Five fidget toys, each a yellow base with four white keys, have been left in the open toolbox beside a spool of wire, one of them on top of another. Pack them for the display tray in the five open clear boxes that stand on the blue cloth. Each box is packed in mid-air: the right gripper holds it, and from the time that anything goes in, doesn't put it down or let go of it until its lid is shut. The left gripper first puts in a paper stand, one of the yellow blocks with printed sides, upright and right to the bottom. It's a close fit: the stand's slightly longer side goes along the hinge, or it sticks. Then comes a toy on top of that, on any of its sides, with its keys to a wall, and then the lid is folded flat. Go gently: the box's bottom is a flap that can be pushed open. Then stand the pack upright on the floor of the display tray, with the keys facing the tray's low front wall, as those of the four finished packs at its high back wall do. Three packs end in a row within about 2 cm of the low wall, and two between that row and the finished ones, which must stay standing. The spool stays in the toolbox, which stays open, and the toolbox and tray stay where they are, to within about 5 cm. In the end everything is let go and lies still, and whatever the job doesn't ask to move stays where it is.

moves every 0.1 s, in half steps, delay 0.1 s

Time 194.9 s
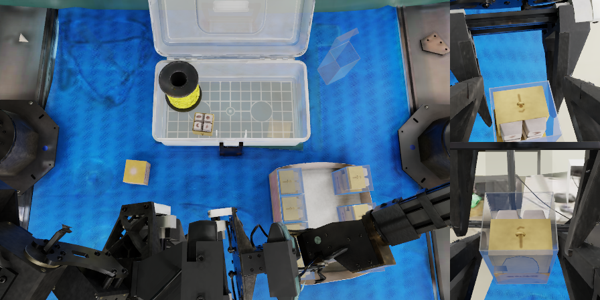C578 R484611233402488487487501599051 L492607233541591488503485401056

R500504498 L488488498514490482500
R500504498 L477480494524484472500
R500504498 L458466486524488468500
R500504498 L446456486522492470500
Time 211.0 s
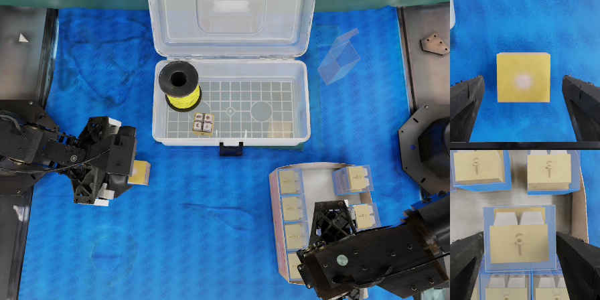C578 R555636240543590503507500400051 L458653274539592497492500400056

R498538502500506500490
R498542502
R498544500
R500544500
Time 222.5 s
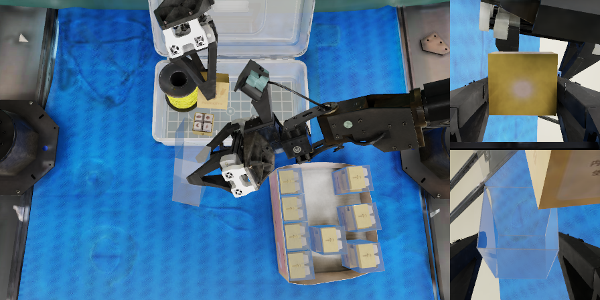C578 R493621270411540478515570570051 L500604294530559425499422437039

R497480495 L493474428483520491490
R496480497 L483478428489512492490
R496480497 L472482432493506493490
R496482497 L467482447498504491490
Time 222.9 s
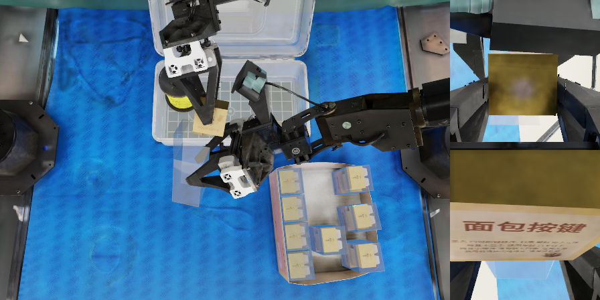C578 R493622270412541478515569570051 L498605284524554419495418444039

R496480497 L467486459498504491490
R496480497 L476494475500502492490
R496480497 L483496483500502492490
R496480497 L490490486498504491490
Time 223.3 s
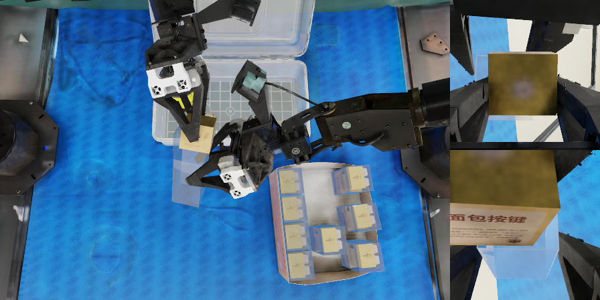C578 R493622270412541478515569570051 L494607281524554419494418443039

R496480497 L494484487498504491490
R496480497 L494480487497504493490
R498482498 L496480487499502494490
R501484496 L496480487499502494490
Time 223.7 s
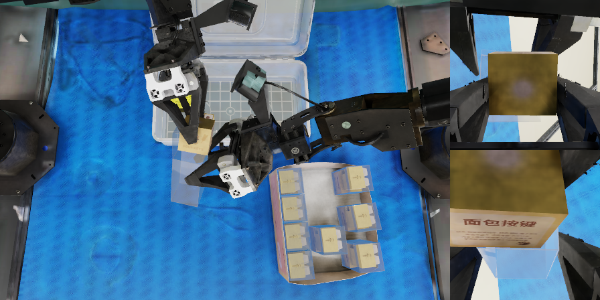C578 R492621270411540478515570570051 L494608280524554419493418443039

R501486496 L496480489499502494490
R500488498 L494478489499504494490
R500488498 L494478487499504494490
R500486500 L494478487497504493490
R500488500 L496478487497504493490
R500486498 L496478487497504493490
R500486500 L496478487499502494490
R500486500 L496478487499502494490
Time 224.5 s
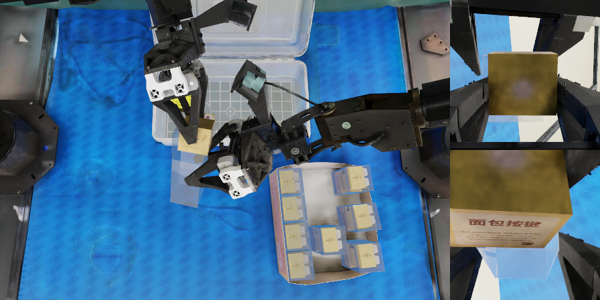C578 R492621270411540478514570570051 L494608280524554419493418443039

R500486498 L496478489499502494490
R500488498 L496478487499504494490
R500488500 L496478487497504493490
R500488500 L496478489497502493490
R502488498 L496478487497502493490
R500488498 L496478487499502494490
R502488498 L496478489499502494490
R500488498 L496478489499502494490
R502488498 L496478487499504494490
R502488498 L496478487499504494490
R500488498 L496478489497502493490
R500488498 L496478489497502493490
R502488498 L496476487500504492490
R500488498 L496476487500504492490
R502488498 L491482482498504489490
R500488498 L486486475496506487490
R502488498 L485492473496506487490
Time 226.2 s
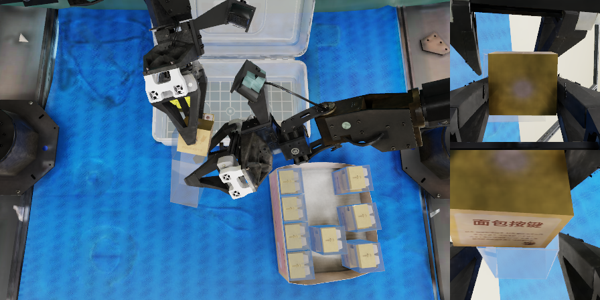C578 R492621270411540478514570570051 L493609280524553419492418444039

R502488500 L485494471496506487490
R500488498 L490500478498504489490
R502488500 L493504482498502491490
R502488500 L495498483506502491490
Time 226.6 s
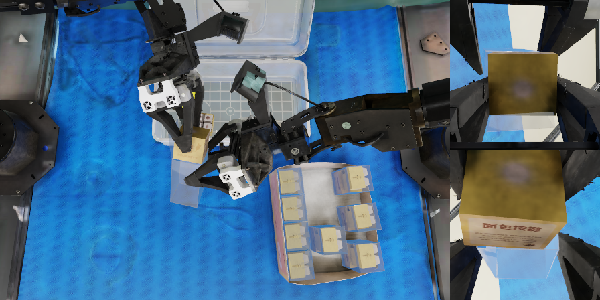C578 R492621270411540478514570570051 L492612278525552418489418444039

R502488500 L495494481512502490490
R502488500 L495488475518504489490
R502488500 L495484475523504488490
R502488500 L495482475520504490490
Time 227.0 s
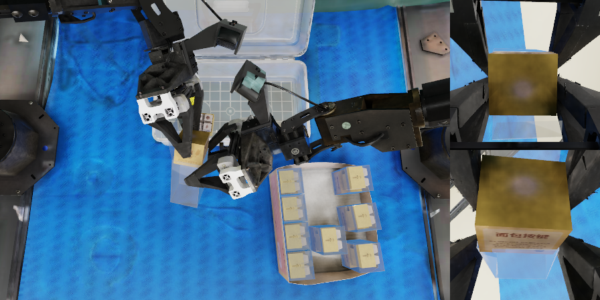C578 R492621270411540478514570570051 L492614277526558423487423438039

R500492500 L496482479516502493490
R500496500 L498490487509500498490
L503496496504498501490
L500494498
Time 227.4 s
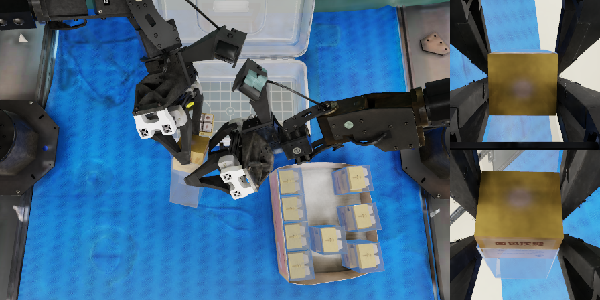C578 R492620270411539478514570570051 L492615275526565428487429431039

L501492496
L501490496
L501492496
L501492496
L499492496
L501490496
L501490496
L501492496500502498525
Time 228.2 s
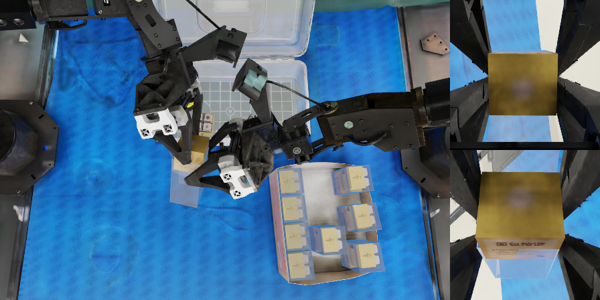C578 R492620270411540478514570570051 L492615275526565429487429431039

L501492496500502498525
L499492496500502498519
R496494497 L498500498502500498505
R496494497
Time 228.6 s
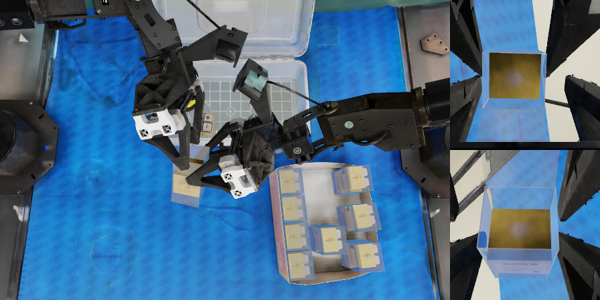C578 R493620270411540478514570570051 L492614274527564428486429431060

R498494498
R498496500 L498498498
L499494494
R502504502 L499492496
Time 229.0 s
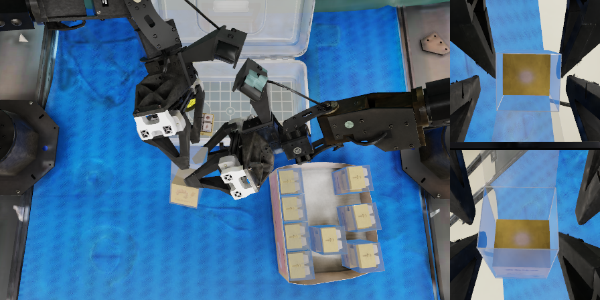C578 R492619270411538477512570570051 L492615275527566430486430430062

R502504502 L499492496
R502504502 L499492496
R502504502 L499492496
R502506502 L498486500
R502504502 L497480506
L488454530
R500504502 L481430559499500496500
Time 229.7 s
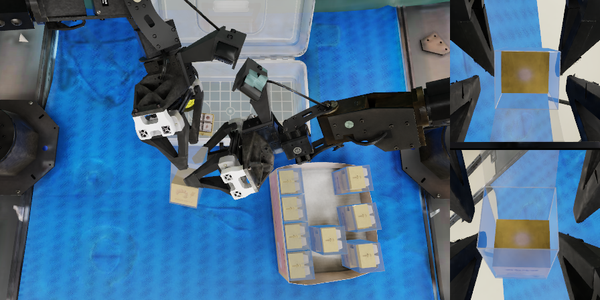C578 R492619270411539477512570570051 L491614276525565429487429431062

R498502487503496505490 L478422581501500494492
R495498475508490514490 L477428589501500494492
R491498449514482525490 L482446586503500494494
R488506433519480530490 L486464583503498496500
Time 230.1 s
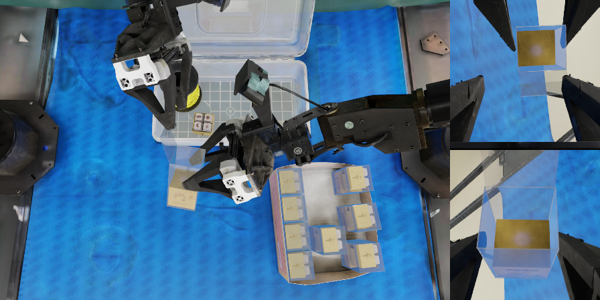C578 R491615266408530474500566575051 L487603291526565429487429431054

R487512426524484533490 L493482570508484512500
R488516424526488535490 L497496557514472525500
R487514426530496536490 L503510537517460538500
R487512428532500537490 L509522526520452545500
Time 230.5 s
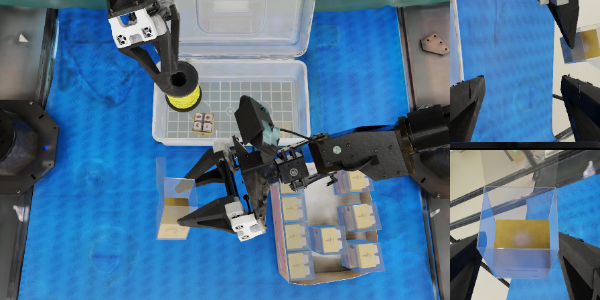C578 R488613253406512469478546586051 L485603301527573437509433426054

R485508428536508537490 L513536515522448547500
R482506432537514540490 L517544507522448547500
R483504430538522538490 L517556505524446547500
R482504432538526534490 L519566506524444547500
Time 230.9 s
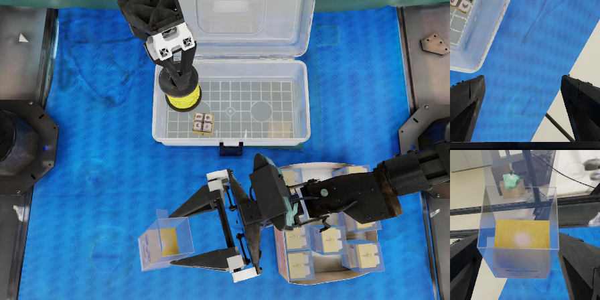C578 R485611240403493477476515596051 L486612304520587455554452431054

R487508449528522524490 L520574502528444544500
R492514468518516514490 L520578500531444540500
R494516489507510505490 L519582495534444537500
R496518499 L517586495536442533500
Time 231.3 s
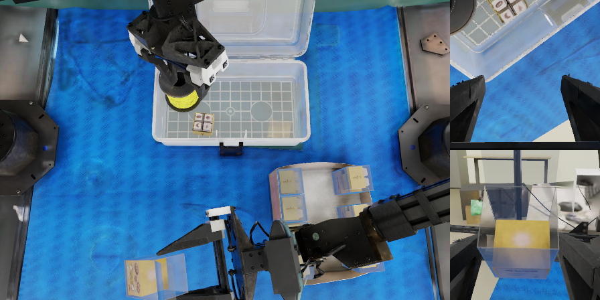C578 R484610233402483486486499599051 L490625304508597476586482453054

R498516500 L515580495540442526500
R500516498 L513574496543442518500
R501518496 L510560500543448508500
R501518496 L506552501542452502500
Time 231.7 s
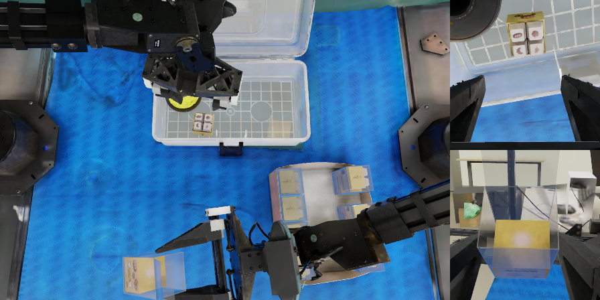C578 R484610233402483487487499599051 L492638302499600501599501488054

R501518496 L504542503531470498500
R501518496 L501536504519484497500
R501518496 L501524504510494500500
R501514496 L499512504506498501500
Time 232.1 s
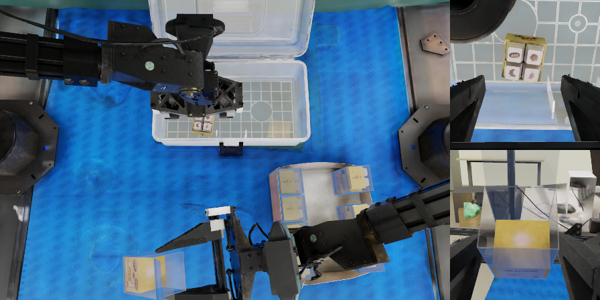C578 R483610233402483487487499599051 L492645302499599513600500503054

R500510498
R500508498
hold
hold
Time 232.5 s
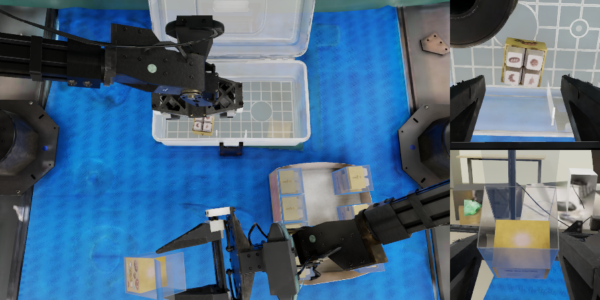C578 R483612233402484486487498599051 L492646303499599514600501504054

hold
hold
hold
hold
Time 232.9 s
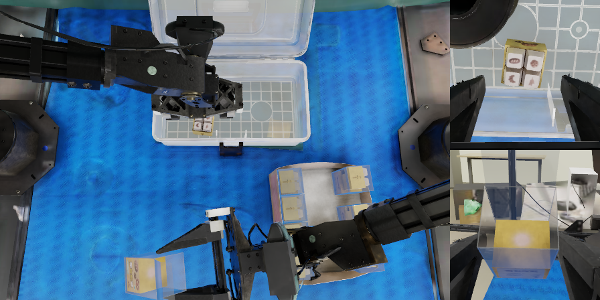C578 R483612233402484486487498599051 L492646303499599515600501504054

hold
L502504500
L500508502
L498524502
L497538504
L500552502
L500560502
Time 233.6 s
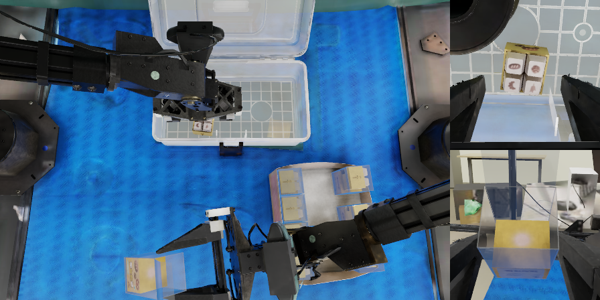C578 R483612233402484486487499599051 L492651303499599515600501503054

L498560502
L498556502
L498542502
L498534502
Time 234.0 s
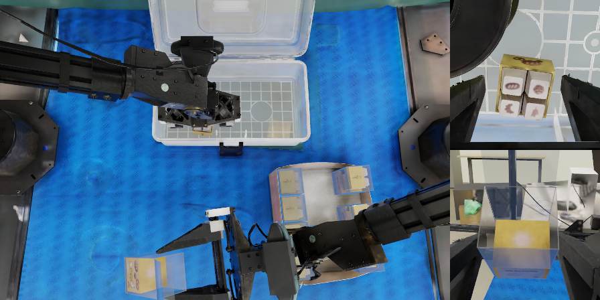C578 R483612233402484486486499599051 L492661303499599515600500503054

L500520502
L500512502
L500504502500500502492
L498502502500500502492
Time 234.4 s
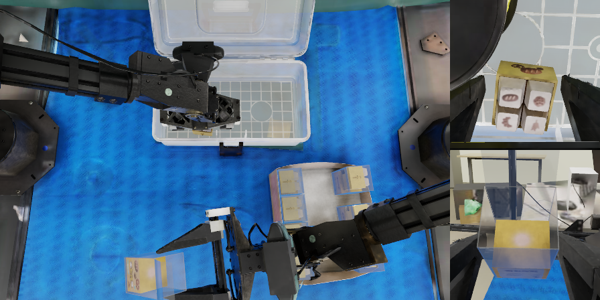C578 R483612233402484486486499599051 L492664303499599515600501503051

L500498502500500500484
L502498502500500500484
L502498502500500500484
L502498502500500500492
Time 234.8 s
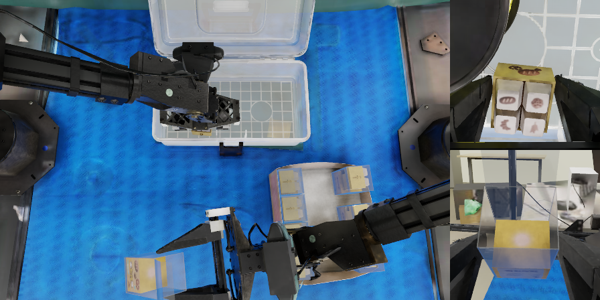C578 R483612233402484486486499599051 L492664303498599515600501503042

L502498502500500500492
L502498502500500500492
hold
L506488501500500498490
L510480502
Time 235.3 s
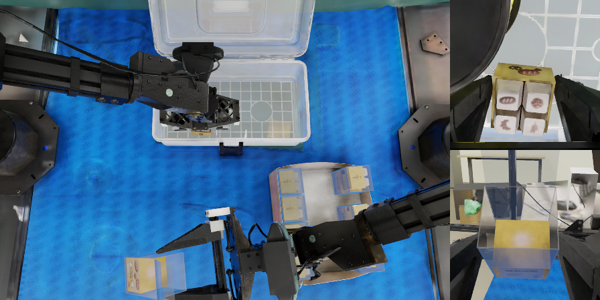C578 R483612233402484486486499599051 L492664303498599515600502503042

L512452500501500494490
L516428503500500492490
L513398498502506490490
L507384495504512491490
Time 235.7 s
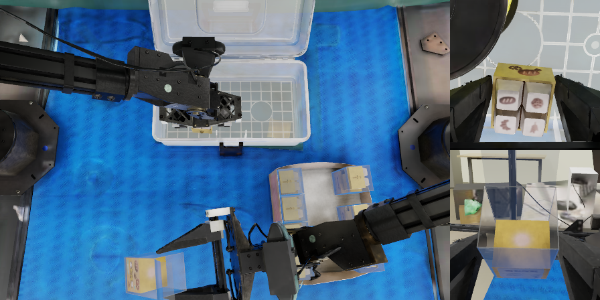C578 R483612233402484486486499599051 L493656303498599516600501503042

L501374482511530484490
L502368466516546479490
L503366440519560473490
L502370425521566474490
